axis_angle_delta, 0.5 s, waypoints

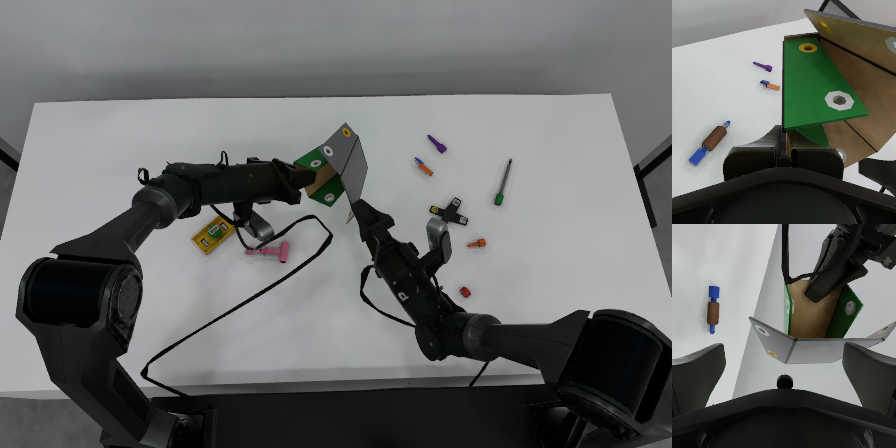R 320 -2 214, 85 46 -26, 17 23 96, 99. L 410 99 217, 35 -78 -52, -69 -59 42, 3. Camera 20 38 954, 38 2 -93, -1 -100 -2

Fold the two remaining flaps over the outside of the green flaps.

right position: 4.7 -2.6 2.2; rotation: 0.93 0.09 -0.35 11.5; gripper: 9.9
left position: 1.9 2.1 0.3; rotation: 0.26 -0.26 0.93 5.7; gripper: 0.0
